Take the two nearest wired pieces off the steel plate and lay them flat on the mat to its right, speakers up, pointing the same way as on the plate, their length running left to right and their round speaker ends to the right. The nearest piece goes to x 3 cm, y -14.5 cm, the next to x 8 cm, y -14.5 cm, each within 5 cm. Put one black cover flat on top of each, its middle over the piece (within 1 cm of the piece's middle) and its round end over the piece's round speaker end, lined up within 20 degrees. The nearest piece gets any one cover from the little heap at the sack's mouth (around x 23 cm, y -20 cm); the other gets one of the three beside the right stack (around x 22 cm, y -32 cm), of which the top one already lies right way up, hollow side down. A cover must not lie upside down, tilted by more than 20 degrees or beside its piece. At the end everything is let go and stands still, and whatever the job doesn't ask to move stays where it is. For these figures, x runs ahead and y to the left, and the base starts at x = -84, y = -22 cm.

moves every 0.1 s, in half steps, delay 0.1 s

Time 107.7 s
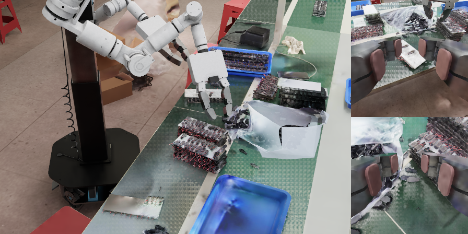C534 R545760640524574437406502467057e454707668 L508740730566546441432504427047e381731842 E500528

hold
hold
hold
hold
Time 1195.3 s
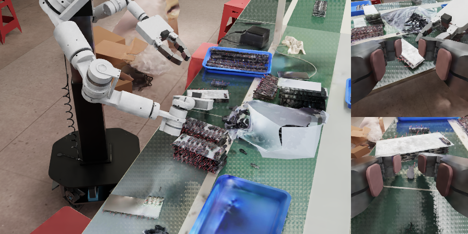C534 R529774692525550583595502470043e424697591 L508739730566546441432504426047e379726843 E500528

R501472492502508500500
R499474492502508500500
R499476494500508498500
R501476492502514498500
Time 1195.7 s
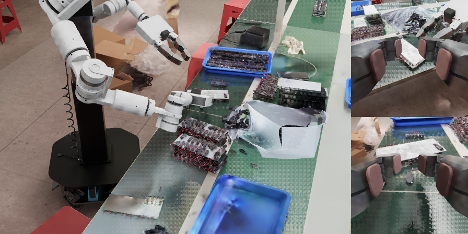C534 R530768691530549582593502464043e419695586 L508739730567546441432504426047e379726843 E500528

R503476490504522499500
R499478490504524499500
R500480488504526499500
R502480486504526499500
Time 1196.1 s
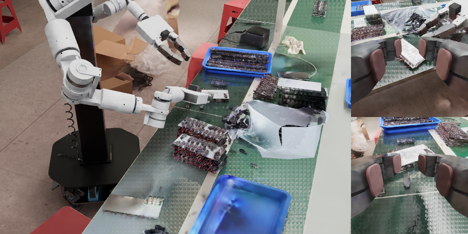C534 R532763689544546577586502449043e408693581 L508739730567546441432504426048e379726843 E500528

R500484488504522499500
R504486486502524498500
R506486483504528499500
R502490488504520499500e455504504
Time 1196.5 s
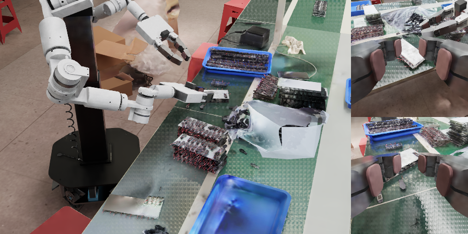C534 R534759686559543568575502433043e397691578 L508739730566546441432504426048e379726843 E500528

R504494488502524496500e456512511
R512490485505534495500
R501496496504520499500
R501502494502516498500
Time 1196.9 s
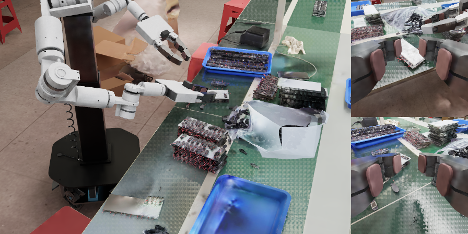C534 R536757682573539556560502420043e388692580 L508739730566546441432504427048e379726843 E500528

R512500483502526496500
R505500491504522499500
R505502491502520498500
R515504480502526496500
